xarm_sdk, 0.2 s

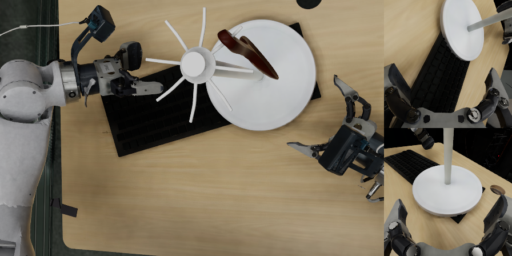R 465 -152 85, 56 82 -6, 83 -56 8, 126. L 545 125 86, 18 -81 -56, -57 -55 61, 126. Camera 442 -215 877, -1 32 -95, -1 -95 -32
right.set_servo_cartesian([464.9, -151.9, 85.4, 125.4, -84.3, 110.4])
right.set_gripper_position(850)
left.set_servo_cartesian([544.5, 125.2, 85.8, 132.7, -34.3, -14.8])
left.set_gripper_position(850)

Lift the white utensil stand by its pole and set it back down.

right.set_servo_cartesian([469.5, -145.2, 83.3, 125.1, -84.2, 110.8])
left.set_servo_cartesian([547.5, 122.4, 84.9, 132.5, -33.9, -15.2])
